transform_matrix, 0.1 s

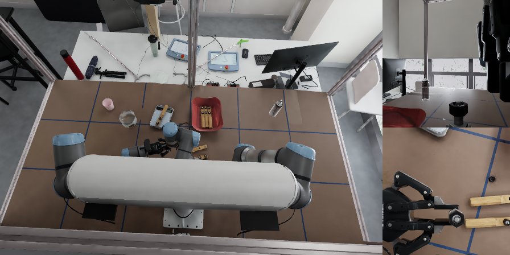R 307 84 281, 0 0 -100, 25 -97 0, 34. L 354 98 223, 25 -97 0, -97 -25 0, 21. Camera -155 -25 1609, 42 0 -91, 4 -100 2
right matrix: 0.969 0.248 -0.004 0.307 0.248 -0.969 -0.001 0.084 -0.004 0.000 -1.000 0.281; gripper: 0.034
left matrix: -0.004 -0.969 0.249 0.354 0.000 -0.249 -0.969 0.098 1.000 -0.004 0.001 0.223; gripper: 0.021

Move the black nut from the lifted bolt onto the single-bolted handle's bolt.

right matrix: 0.968 0.250 -0.003 0.323 0.250 -0.968 0.000 0.087 -0.003 -0.001 -1.000 0.281
left matrix: -0.003 -0.969 0.249 0.354 0.000 -0.249 -0.969 0.099 1.000 -0.003 0.001 0.222; gripper: 0.000
